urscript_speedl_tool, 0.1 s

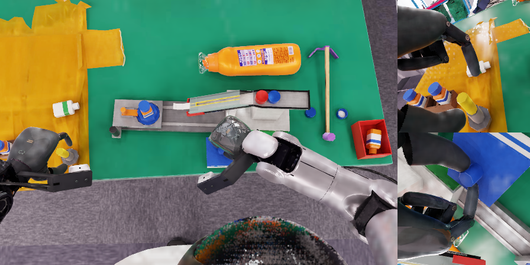R 64 934 186, -3 100 3, -73 -5 69, 16, tips 27 128 103, 34 121 149, 23 95 76, -2 102 77, -25 106 74. L -327 852 160, 16 99 6, -15 9 -98, 44, tips 48 -119 120, 48 -136 149, 20 -97 66, 0 -104 68, -17 -108 66. Camera 985, 0 97 24, 100 0 0

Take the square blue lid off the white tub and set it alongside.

speedl(in_tool([-0.008, 0.001, -0.043, -0.04, -0.01, -0.01]), a=5) # right
rq_move(227) # right
set_thumb([0.000, 0.000, 0.000]) # right
set_index([0.000, 0.000, 0.000]) # right
set_middle([0.000, 0.000, 0.000]) # right
set_ring([0.000, 0.000, 0.000]) # right
set_little([0.000, 0.000, 0.000]) # right
speedl(in_tool([0.000, 0.000, 0.000, 0.00, 0.00, 0.00]), a=5) # left
rq_move(128) # left
set_thumb([0.000, 0.000, 0.000]) # left
set_index([0.000, 0.000, 0.000]) # left
set_middle([0.000, 0.000, 0.000]) # left
set_ring([0.000, 0.000, 0.000]) # left
set_little([0.000, 0.000, 0.000]) # left
